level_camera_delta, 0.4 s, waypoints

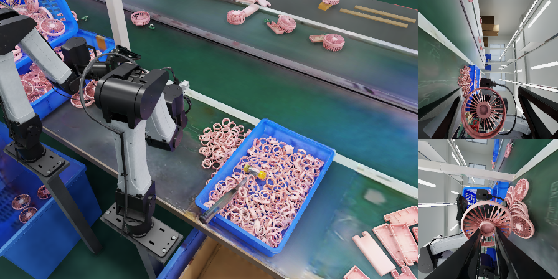R -197 619 748, -62 2 79, 11 99 6, 25. L -218 607 819, 100 2 -1, 2 -100 3, 97. Camera 775, 0 75 66, 100 0 0

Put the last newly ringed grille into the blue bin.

R502490501505501498489 L501502502501500499501
